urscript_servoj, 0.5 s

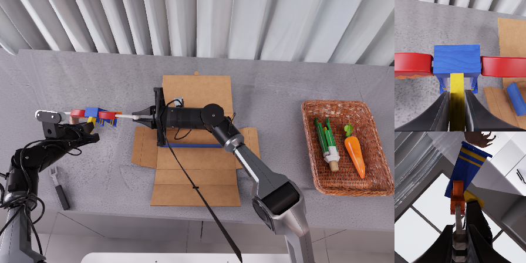R joints 34 129 -118 76 47 52, 410 164 201, 16 96 -23, -74 -3 -67, 11. L joints 20 81 -61 -55 42 51, 394 308 174, 79 -28 -54, -17 -95 24, 12. Camera -3 -10 854, 49 0 -87, 1 -100 0
servoj([0.5903, 2.2435, -2.0657, 1.3275, 0.8284, 0.9120]) # right
rq_move(227) # right
servoj([0.3477, 1.4087, -1.0707, -0.9568, 0.7258, 0.8928]) # left
rq_move(225) # left

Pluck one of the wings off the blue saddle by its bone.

servoj([0.6008, 2.2098, -2.0274, 1.3343, 0.7955, -0.2249]) # right
rq_move(255) # right
servoj([0.3480, 1.4081, -1.0706, -0.9568, 0.7273, 0.8941]) # left
rq_move(255) # left
